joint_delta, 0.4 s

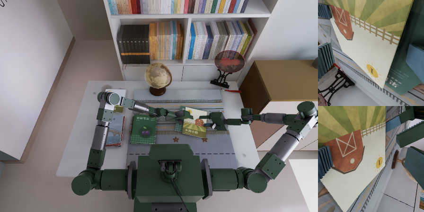R joints 26 47 -60 -105 43 -21 -44, 445 -271 57, 32 79 -52, 20 48 86, 85. L joints -31 101 48 -93 -15 2 -4, 472 -154 50, 25 -64 -73, 15 77 -62, 85. Camera -191 36 1191, 56 1 -83, 0 -100 -1

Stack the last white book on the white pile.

R497502497500499507498501 L497508500505497498501501
